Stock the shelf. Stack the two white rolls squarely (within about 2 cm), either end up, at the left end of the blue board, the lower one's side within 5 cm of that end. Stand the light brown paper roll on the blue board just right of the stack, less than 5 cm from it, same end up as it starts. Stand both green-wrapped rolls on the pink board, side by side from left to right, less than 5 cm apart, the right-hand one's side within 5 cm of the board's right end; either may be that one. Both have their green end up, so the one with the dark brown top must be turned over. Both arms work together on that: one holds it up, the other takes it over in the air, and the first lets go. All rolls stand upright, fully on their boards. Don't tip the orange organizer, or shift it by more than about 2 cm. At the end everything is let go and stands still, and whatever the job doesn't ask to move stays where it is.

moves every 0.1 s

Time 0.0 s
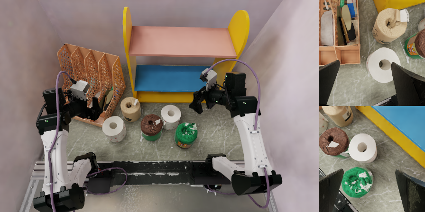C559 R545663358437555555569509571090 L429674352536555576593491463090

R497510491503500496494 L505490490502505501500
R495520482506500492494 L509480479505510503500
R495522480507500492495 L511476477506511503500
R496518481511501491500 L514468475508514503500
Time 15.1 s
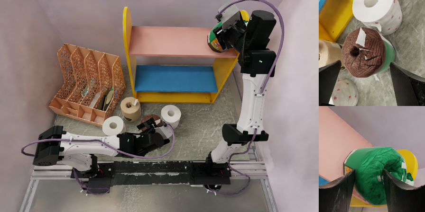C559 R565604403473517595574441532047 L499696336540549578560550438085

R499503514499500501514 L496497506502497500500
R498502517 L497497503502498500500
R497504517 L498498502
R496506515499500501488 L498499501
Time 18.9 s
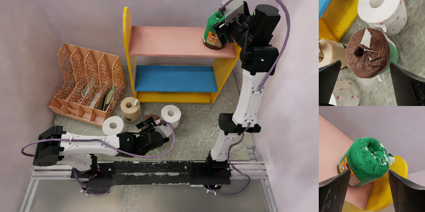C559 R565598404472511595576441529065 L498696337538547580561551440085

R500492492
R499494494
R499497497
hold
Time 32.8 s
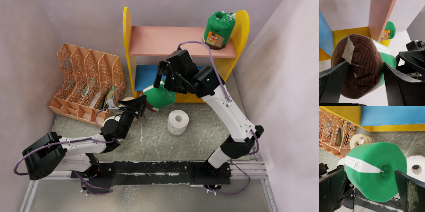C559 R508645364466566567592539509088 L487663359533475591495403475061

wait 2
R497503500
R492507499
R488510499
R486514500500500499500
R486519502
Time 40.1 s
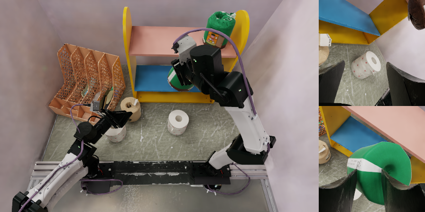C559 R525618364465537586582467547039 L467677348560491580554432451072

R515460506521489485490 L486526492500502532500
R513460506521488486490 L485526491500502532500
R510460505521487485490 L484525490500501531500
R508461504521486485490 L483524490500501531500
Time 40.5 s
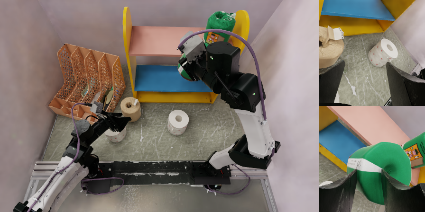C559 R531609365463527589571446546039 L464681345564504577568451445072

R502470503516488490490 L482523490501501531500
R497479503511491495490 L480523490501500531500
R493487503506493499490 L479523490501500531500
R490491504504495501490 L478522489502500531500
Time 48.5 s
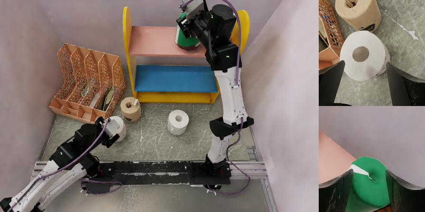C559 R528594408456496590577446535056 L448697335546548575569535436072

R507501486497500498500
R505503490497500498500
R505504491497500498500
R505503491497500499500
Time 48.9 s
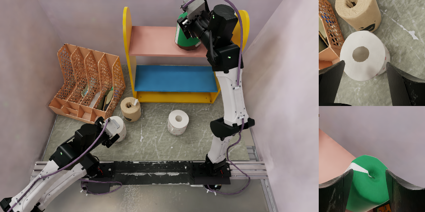C559 R528594407456497590576446535056 L448697335546548575569535436072

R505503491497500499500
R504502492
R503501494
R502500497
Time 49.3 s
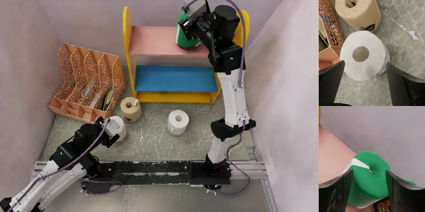C559 R529595405456499590576446537056 L448697335546548575569535436072

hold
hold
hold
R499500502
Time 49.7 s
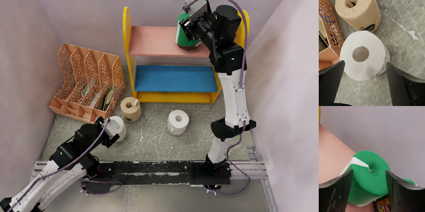C559 R530594405456499590576446536056 L448697335546548575569535436072

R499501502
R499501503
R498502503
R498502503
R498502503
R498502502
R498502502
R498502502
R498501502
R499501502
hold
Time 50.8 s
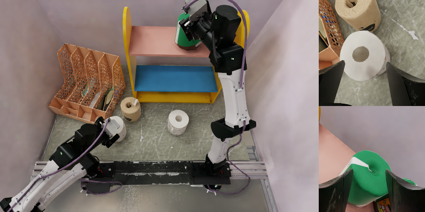C559 R530595405456499590576446536056 L448697335546548575569535436072

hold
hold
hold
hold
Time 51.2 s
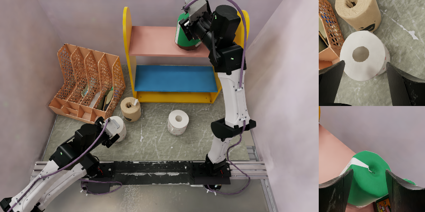C559 R530594405456499590576446536056 L448697335546548575569535436072

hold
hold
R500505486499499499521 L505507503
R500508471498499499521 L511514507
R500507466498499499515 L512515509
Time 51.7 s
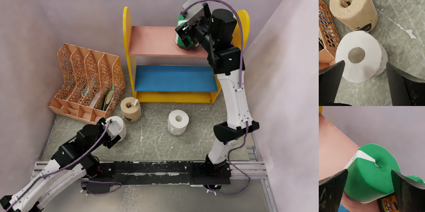C559 R529602404456506589574446541076 L450700335548549573566534433072

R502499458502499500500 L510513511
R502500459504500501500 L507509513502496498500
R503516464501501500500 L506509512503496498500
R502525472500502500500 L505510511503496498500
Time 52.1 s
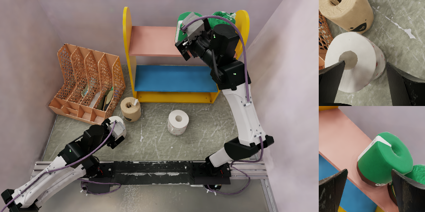C559 R528607391452508587572446545076 L453706336548550572565534432072

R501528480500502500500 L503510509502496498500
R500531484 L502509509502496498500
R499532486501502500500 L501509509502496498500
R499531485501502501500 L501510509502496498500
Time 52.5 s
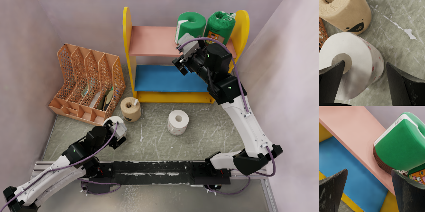C559 R527621385451513586569446548076 L454710337548549572565534433072

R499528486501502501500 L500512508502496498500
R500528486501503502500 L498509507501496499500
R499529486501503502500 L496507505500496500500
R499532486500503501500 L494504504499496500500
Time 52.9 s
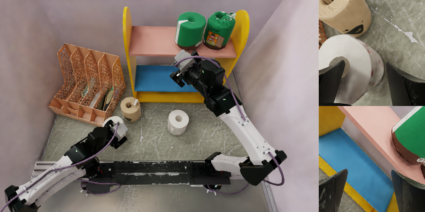C559 R526634380450516585568446550076 L455712338549547573566535434072

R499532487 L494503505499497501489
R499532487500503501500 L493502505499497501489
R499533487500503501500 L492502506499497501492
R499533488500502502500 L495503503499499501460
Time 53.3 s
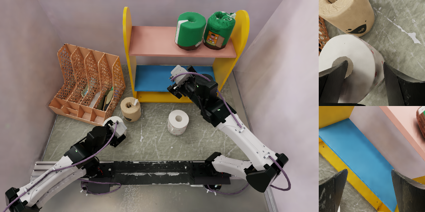C559 R524648375450520584566446552076 L453711340547547575568534435057

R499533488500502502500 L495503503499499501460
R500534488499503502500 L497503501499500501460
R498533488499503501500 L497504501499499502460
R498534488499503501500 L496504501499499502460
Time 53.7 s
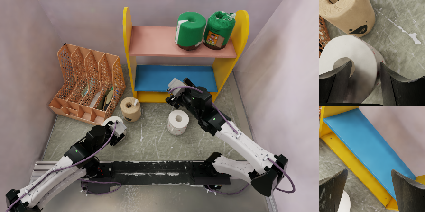C559 R523662370449523583565447555076 L453711340548546575568534435048

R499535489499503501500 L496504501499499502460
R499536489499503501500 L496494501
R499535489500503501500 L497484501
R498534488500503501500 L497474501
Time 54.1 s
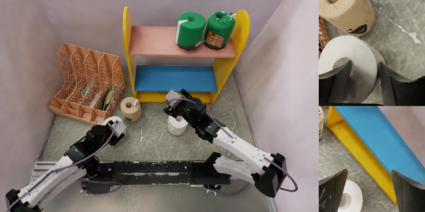C559 R522677365448527581563448558076 L453711340547548574568534434048

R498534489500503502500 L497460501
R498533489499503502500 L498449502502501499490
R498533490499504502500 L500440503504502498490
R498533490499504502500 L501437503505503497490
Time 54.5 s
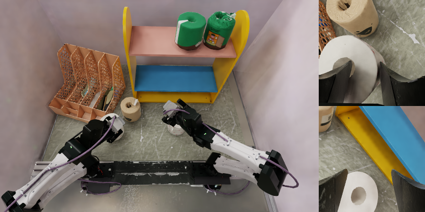C559 R520690360448531579561449560076 L452700340546551573567533434047

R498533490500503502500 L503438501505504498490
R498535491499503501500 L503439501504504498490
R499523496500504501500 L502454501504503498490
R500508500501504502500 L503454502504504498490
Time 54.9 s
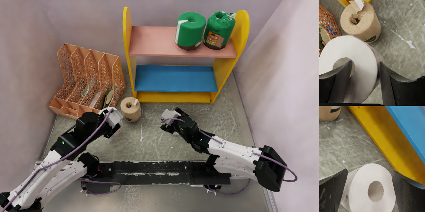C559 R520701356447534578560449562076 L452687340549550572566534432047

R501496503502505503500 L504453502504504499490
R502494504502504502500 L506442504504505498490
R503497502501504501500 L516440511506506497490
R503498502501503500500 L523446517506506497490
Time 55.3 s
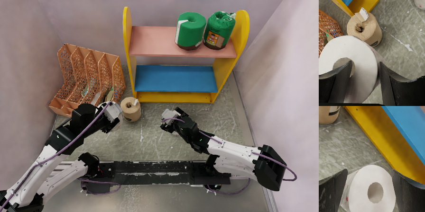C559 R519700357448531579562450560076 L454675342551550570563534430047

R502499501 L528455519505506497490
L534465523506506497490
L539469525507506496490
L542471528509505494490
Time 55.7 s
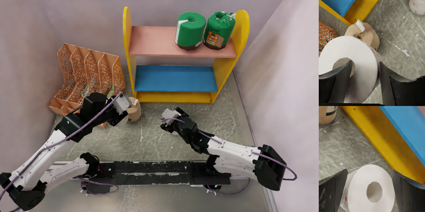C559 R520700357450531581563449559076 L463674348552556564558532425046

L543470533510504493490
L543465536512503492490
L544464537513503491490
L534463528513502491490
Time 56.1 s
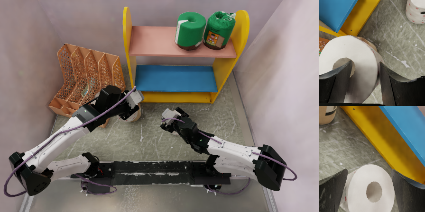C559 R520700357450531581563449558076 L474676356555557561554532422046

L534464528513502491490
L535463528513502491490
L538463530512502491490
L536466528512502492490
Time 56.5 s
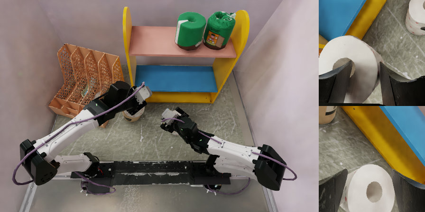C559 R520700357450531581563449559076 L482677363557556561553532421046

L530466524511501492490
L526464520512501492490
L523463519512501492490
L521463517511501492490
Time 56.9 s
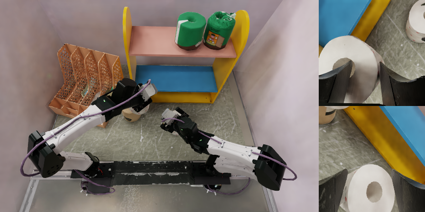C559 R520700357450531581563449559076 L488677367558555560552532421046

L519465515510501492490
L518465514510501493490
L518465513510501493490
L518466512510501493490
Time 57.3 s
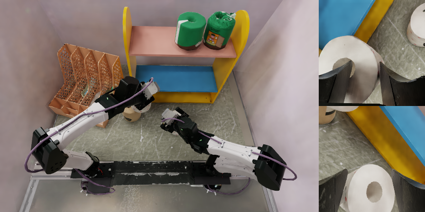C559 R520700357450531581563449559076 L490677370558554561552533421046

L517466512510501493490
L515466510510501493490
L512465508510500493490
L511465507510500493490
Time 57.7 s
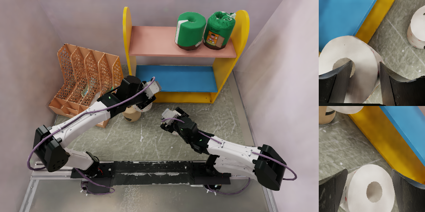C559 R520700357450531581563449559076 L491678371559554560551533421046

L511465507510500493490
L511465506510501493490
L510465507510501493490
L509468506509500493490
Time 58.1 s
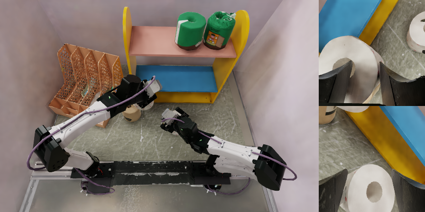C559 R520700357450531581563449559076 L493673372561550562552534422046

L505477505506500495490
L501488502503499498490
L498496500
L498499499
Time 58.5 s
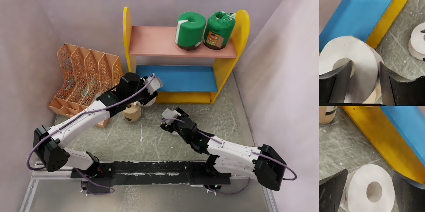C559 R520700357450531581563449559076 L495669373562545564553536423046

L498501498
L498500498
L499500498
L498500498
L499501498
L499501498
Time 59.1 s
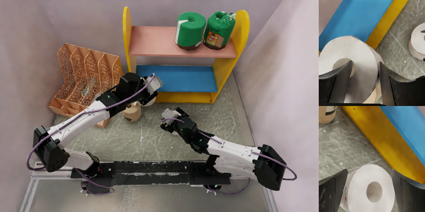C559 R520700357450531581563449559076 L495668373562544565553537424046

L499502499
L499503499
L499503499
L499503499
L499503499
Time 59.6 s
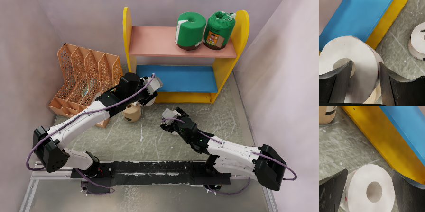C559 R520700357450531581563449559076 L494669373562545564553536424046

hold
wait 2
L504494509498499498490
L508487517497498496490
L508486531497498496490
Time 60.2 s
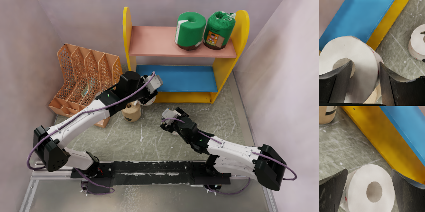C559 R520700357450531581563449559076 L495665374562544565554536424046

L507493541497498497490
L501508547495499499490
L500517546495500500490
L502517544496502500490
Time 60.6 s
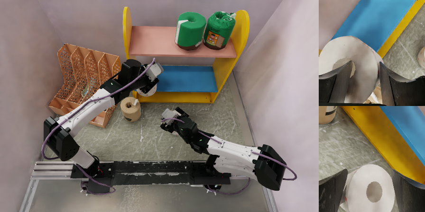C559 R520700357450531581563449559076 L495665387560544567558533426045

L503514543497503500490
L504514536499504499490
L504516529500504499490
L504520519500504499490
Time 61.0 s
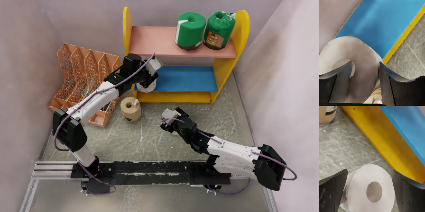C559 R520700357450531581563449559076 L495669397560546565557532425045

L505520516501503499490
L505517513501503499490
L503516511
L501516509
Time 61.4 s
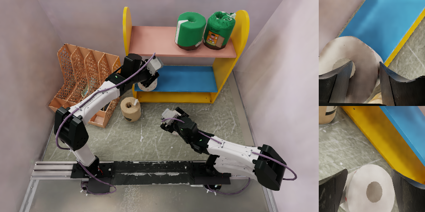C559 R520700357450531581563449559076 L496669398562544565557533424045

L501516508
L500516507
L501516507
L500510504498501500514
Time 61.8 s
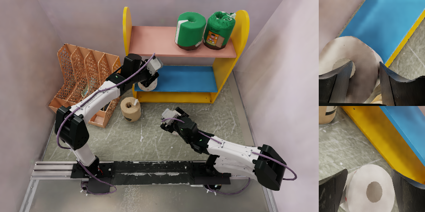C559 R520700357450531581563449559076 L496671400562544565556533424045

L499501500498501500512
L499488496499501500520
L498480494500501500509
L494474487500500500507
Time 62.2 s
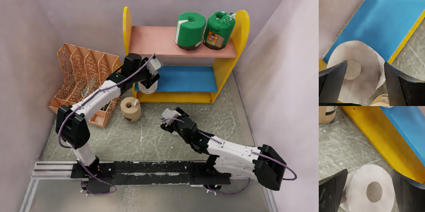C559 R520700357450531581563449559076 L496670400563544565556533424065

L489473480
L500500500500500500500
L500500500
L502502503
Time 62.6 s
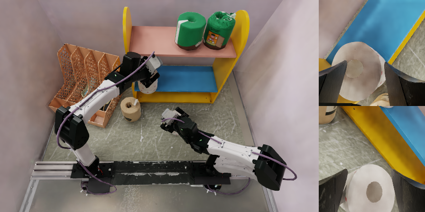C559 R520700357450531581563449559076 L496668400563543565556534424065

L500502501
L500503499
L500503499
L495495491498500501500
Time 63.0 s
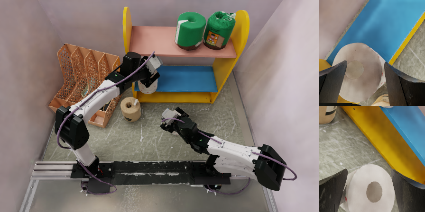C559 R520700357450531581563449559076 L496668400563542565556534424065

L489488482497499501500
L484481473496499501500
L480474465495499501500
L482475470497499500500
